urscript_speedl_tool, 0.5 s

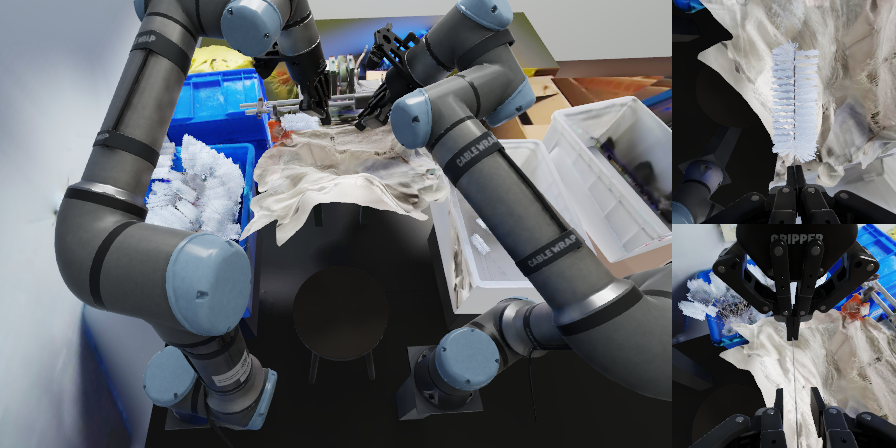R 52 524 610, -55 82 17, 29 -1 96, 26. L -27 540 632, 25 96 -7, 29 0 96, 3. Camera 994, -1 83 55, 100 1 0

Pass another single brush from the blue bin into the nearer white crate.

speedl(in_tool([0.000, 0.000, 0.000, 0.00, 0.00, 0.00]), a=5) # right
rq_move(255) # right
speedl(in_tool([0.000, 0.002, 0.002, 0.00, 0.00, 0.00]), a=5) # left
rq_move(255) # left
